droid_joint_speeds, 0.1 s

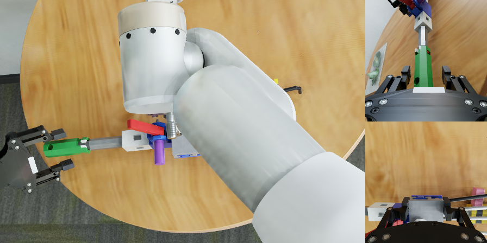R joints 68 9 -78 -56 129 49 -55, 522 5 73, 16 19 -97, 16 -97 -16, 47. L joints -61 56 109 -71 -6 -38 5, 463 199 56, 47 -75 -46, -72 -2 -69, 43. Camera 309 -208 715, 28 31 -91, 10 -95 -29

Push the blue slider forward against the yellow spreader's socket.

[0.00, 0.00, 0.00, -0.01, 0.00, 0.00, -0.01, 0.98, -0.18, -0.08, 0.05, 0.14, -0.94, -0.02, -0.99, 0.38]
